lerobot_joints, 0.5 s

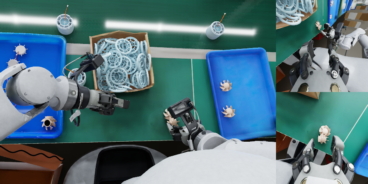R joints -61 -36 1 -127 -46 55 32, 211 -105 50, 46 23 -86, 44 -90 0, 56. L joints 56 -25 -27 -111 -30 -1 -44, 252 100 174, -7 -84 -54, -5 -54 84, 45. Camera 152 181 863, 19 -19 -96, -3 -98 19
{"right_j1.pos": -61.3, "right_j2.pos": -35.7, "right_j3.pos": 0.7, "right_j4.pos": -127.0, "right_j5.pos": -46.4, "right_j6.pos": 55.4, "right_j7.pos": 32.3, "right_grip.pos": 47, "left_j1.pos": 56.0, "left_j2.pos": -24.6, "left_j3.pos": -26.9, "left_j4.pos": -110.9, "left_j5.pos": -30.4, "left_j6.pos": -1.5, "left_j7.pos": -43.7, "left_grip.pos": 38}

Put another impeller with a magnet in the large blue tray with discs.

{"right_j1.pos": -68.1, "right_j2.pos": -37.1, "right_j3.pos": 6.7, "right_j4.pos": -123.2, "right_j5.pos": -49.2, "right_j6.pos": 51.6, "right_j7.pos": 32.1, "right_grip.pos": 47, "left_j1.pos": 56.0, "left_j2.pos": -24.6, "left_j3.pos": -26.9, "left_j4.pos": -110.9, "left_j5.pos": -30.4, "left_j6.pos": -1.5, "left_j7.pos": -43.7, "left_grip.pos": 38}
